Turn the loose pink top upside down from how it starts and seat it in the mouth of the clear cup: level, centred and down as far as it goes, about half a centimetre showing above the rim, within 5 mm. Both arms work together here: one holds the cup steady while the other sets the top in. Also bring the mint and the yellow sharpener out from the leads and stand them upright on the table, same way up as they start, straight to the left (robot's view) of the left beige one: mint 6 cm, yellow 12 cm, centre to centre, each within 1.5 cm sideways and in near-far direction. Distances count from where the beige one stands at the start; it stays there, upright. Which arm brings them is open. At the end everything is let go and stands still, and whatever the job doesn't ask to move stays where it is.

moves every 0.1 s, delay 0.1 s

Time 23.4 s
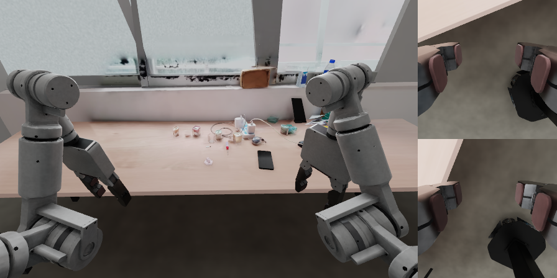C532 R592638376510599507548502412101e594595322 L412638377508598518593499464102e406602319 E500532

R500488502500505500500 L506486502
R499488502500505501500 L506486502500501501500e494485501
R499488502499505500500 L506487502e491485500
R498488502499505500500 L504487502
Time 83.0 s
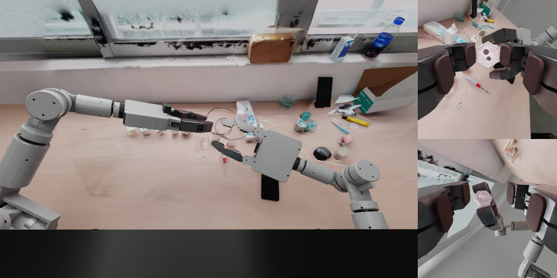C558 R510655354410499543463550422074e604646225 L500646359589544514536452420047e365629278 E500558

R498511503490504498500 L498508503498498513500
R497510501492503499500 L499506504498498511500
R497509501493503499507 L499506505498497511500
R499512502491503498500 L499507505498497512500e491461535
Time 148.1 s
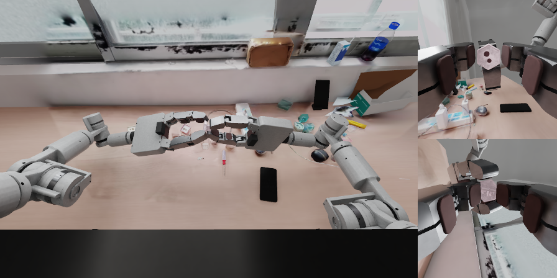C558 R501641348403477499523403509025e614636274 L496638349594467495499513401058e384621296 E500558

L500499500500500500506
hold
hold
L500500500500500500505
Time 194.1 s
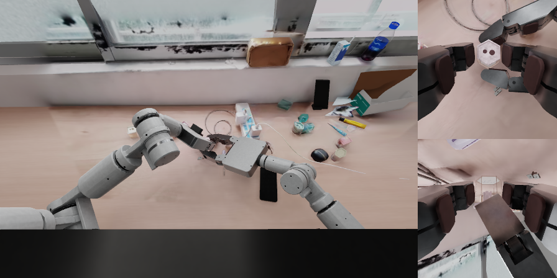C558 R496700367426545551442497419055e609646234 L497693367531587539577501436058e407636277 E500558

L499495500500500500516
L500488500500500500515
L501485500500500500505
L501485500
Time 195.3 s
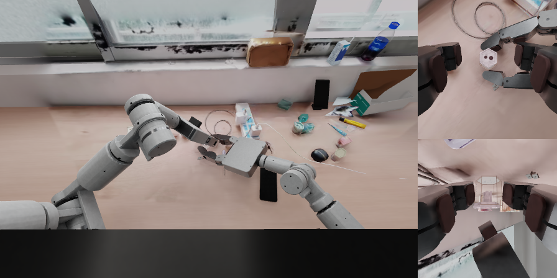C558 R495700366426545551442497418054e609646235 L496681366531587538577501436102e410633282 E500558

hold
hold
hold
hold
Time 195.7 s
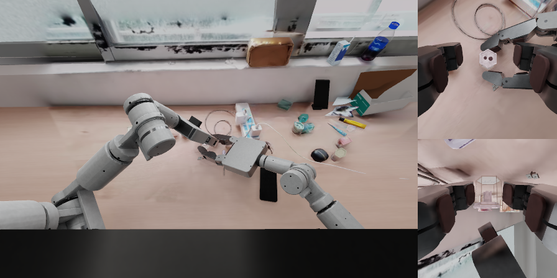C558 R495700366426545551442497418054e609646235 L496681366531587538577501436101e410633282 E500558

L501499500500500500505
hold
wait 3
R500499500500500500507
R501499500500500500507
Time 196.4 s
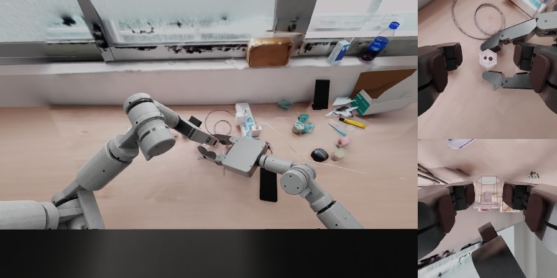C558 R496700366426545551442497418058e609646235 L496681366531587538577501436102e410633282 E500558

R501498500500500500509
R501499499500500500507
R503498497500500500519
R505497497500500500515
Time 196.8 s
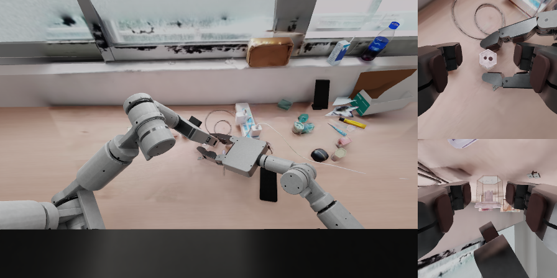C558 R496699366426544551442497418079e609646234 L496681366531587538577501436102e410633282 E500558

R506496496500500500523
R506496495500500500517
R506496496500500500506
R506496496
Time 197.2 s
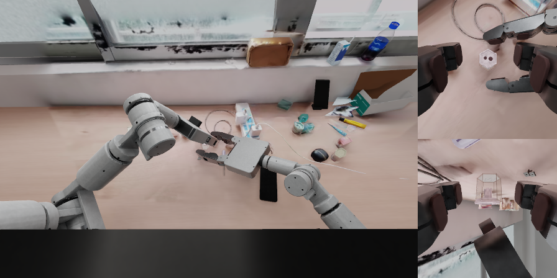C558 R498697365426544551442498418101e611646232 L496681366531587538577501436102e410633282 E500558

R506497496
R505497497
R504497497
R504497497
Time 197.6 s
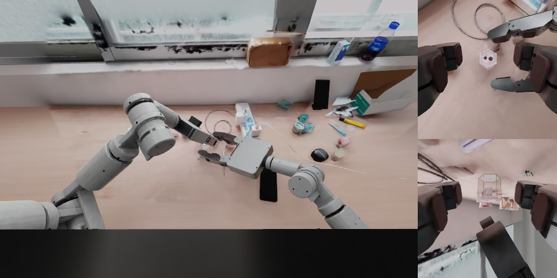C558 R500696363426544551442498418101e612645231 L496681366531587538577501436102e410633282 E500558

R504498497
R503498498
R503498498
R503498498
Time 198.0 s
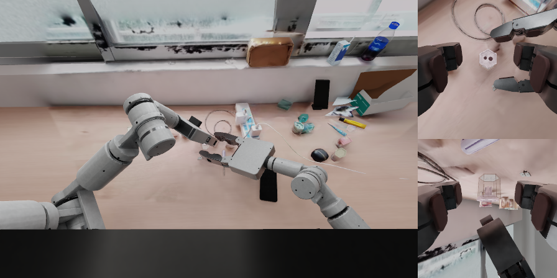C558 R502695363426544551442498418101e613645230 L496681366531587538577501436102e410633282 E500558

R502498498
R502498499
R502498499
R502499499
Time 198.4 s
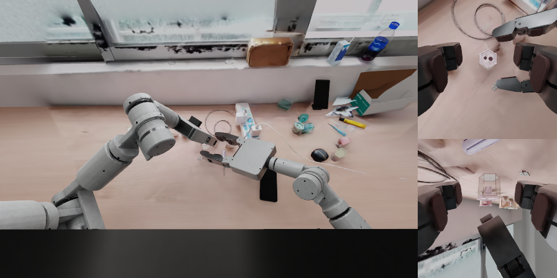C558 R502695362426544551442498418101e614645229 L496681366531587538577501436102e410633282 E500558

R502499498
R502499498
R502498499
R502498499
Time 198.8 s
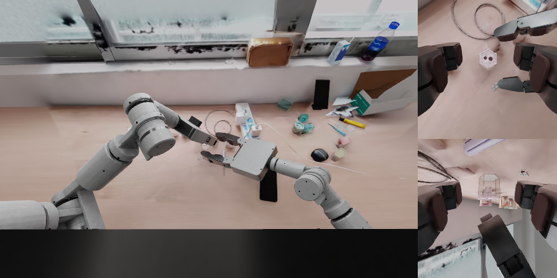C558 R503695362426544551442498418101e615645229 L496681366531587538577501436102e410633282 E500558

R502498499
R502498498
R502498498
R502500499
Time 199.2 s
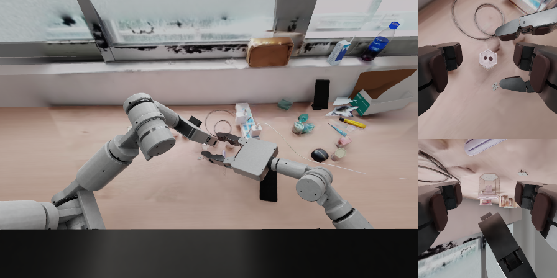C558 R504694361426544551442498418101e615645228 L496681366531587538577501436102e410633282 E500558

hold
hold
hold
hold
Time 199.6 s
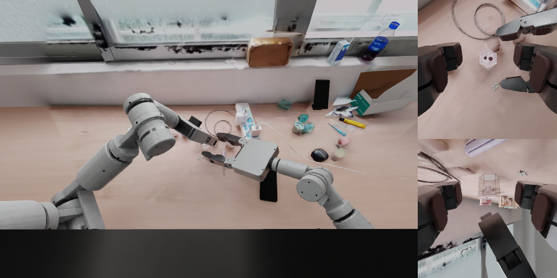C558 R504694361426544551442498418101e616645228 L496681366531587538577501436102e410633282 E500558

hold
hold
hold
hold
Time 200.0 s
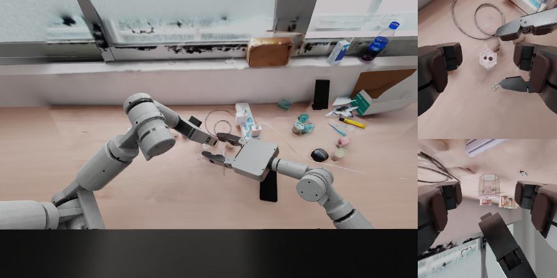C558 R504694361426544551442498418101e616645228 L496681366531587538577501436102e410633282 E500558

hold
hold
hold
hold
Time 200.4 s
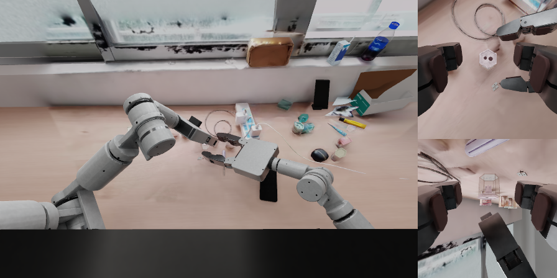C558 R504694361426544551442498418101e616645228 L496681366531587538577501436102e410633282 E500558

hold
hold
hold
hold
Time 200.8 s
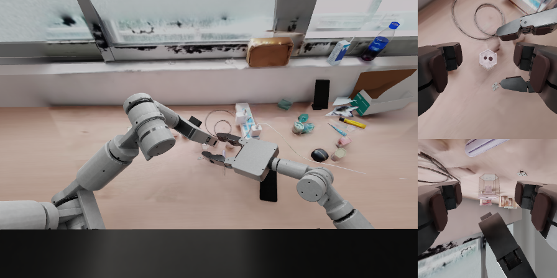C558 R504694361426544551442498418101e616645228 L496681366531587538577501436102e410633282 E500558

done
